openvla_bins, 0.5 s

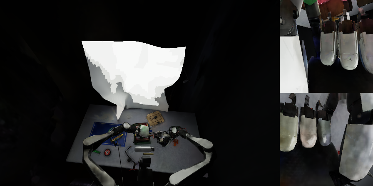R 150 391 1156, -55 -28 79, -3 -94 -35, 17, tips 44 94 68, 46 50 74, 26 76 6, 41 75 -7, 54 72 -21. L 23 399 1122, 5 95 30, 99 -8 9, 11, tips 45 -89 65, 44 -51 67, 25 -71 7, 30 -78 -18, 50 -69 -22. Camera 1209, 1 -64 -77

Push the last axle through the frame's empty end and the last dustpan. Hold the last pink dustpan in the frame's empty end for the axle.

127 128 128 129 130 128 0 128 128 128 128 128 128 128 128 128 128 128 128 128 128 128 127 129 131 128 128 128 0 128 128 128 128 128 128 128 128 128 128 128 128 128 128 128
